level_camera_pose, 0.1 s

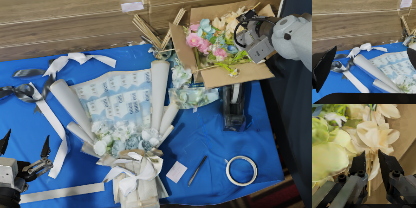R 253 1019 632, -23 75 63, -60 -61 51, 17. L -305 903 249, 12 26 96, 99 0 -12, 92. Camera 1182, 0 94 34, 100 0 0
R563755408477575563440439551017 L424726312512526596599500488092

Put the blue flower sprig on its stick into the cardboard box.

R564752405477575562440439551018
